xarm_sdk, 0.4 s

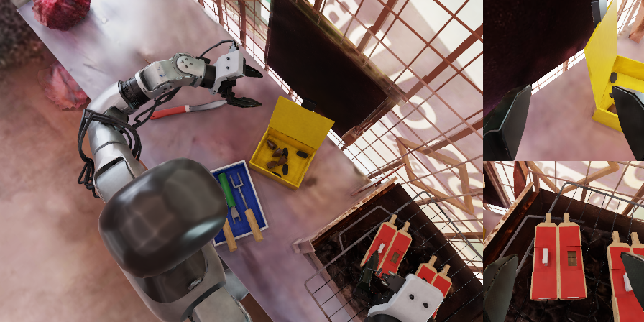R 275 -266 252, 79 26 -55, 32 -95 2, 80. L 336 173 150, 67 -63 -41, -68 -73 1, 64. Camera 89 -77 867, 16 20 -97, 78 -63 0
right.set_servo_cartesian([274.7, -266.5, 251.8, 178.0, -56.7, 20.5])
right.set_gripper_position(836)
left.set_servo_cartesian([336.3, 172.8, 150.2, 178.4, -66.1, -41.5])
left.set_gripper_position(662)

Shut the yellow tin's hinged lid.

right.set_servo_cartesian([274.3, -267.0, 250.6, 178.0, -56.4, 20.4])
right.set_gripper_position(839)
left.set_servo_cartesian([351.0, 137.1, 164.0, 178.4, -66.7, -44.3])
left.set_gripper_position(660)
